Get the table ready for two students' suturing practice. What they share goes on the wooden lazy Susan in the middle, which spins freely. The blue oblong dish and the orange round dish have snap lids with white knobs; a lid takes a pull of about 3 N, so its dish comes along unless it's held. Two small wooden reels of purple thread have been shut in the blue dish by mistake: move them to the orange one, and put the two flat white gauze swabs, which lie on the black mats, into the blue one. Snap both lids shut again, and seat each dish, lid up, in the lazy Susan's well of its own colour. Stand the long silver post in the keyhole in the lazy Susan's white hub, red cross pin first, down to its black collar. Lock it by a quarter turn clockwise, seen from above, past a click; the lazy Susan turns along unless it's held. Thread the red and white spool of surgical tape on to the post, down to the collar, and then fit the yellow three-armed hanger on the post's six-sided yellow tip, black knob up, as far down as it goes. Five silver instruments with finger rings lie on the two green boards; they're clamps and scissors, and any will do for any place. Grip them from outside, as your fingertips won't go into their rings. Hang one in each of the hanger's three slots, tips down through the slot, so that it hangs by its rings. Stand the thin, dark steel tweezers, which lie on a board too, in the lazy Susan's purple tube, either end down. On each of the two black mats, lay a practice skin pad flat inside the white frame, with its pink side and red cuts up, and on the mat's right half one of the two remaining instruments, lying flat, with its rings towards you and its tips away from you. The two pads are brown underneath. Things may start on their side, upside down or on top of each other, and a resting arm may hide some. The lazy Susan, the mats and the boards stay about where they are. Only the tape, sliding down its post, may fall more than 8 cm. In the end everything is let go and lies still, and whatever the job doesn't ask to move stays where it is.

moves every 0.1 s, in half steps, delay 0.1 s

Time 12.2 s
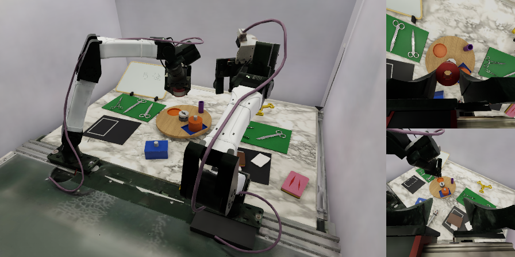C535 R529584432467522592594503533088 L487620489509574567600496491056

R497554482485472480500 L438508470
R495546483487472479500 L448524474
R495534483491472478500 L456542477503502497490
R497532482492472475500 L443572472501504502490
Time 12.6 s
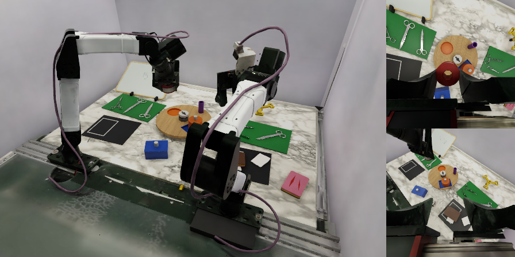C535 R531596431459536584590499544088 L476615485511572569599492491056

R498532484492470475500 L439582469
R498536486490470476500 L452578474503504497490
R498538486489468474500 L458582476502504495490
R495522487494476481500 L474570485
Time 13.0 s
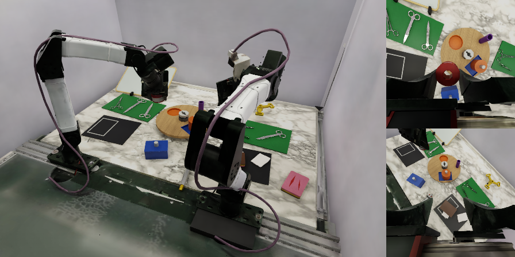C535 R532602430454546576583492555088 L465624480511572569599493491056

R496524486494476481500 L479574485
R499524487493478479500 L479580485500504500490
R504532490488476477500 L466598480
R502530490488480481500 L466588480498504505490
